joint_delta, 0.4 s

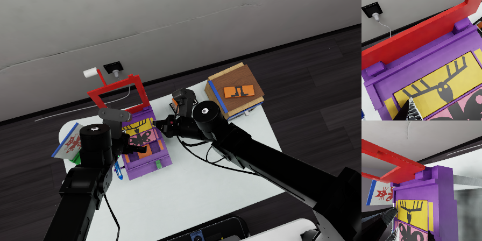R joints 27 117 69 19 -26 56, 458 0 151, 50 73 -46, 1 -53 -85, 25. L joints -21 110 80 -19 4 7, 470 109 133, 50 -28 -82, -49 -87 0, 0. Camera 303 -3 807, 21 -9 -97, -34 -94 1

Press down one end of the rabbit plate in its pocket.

R500516485579463557501 L503508489521504503500
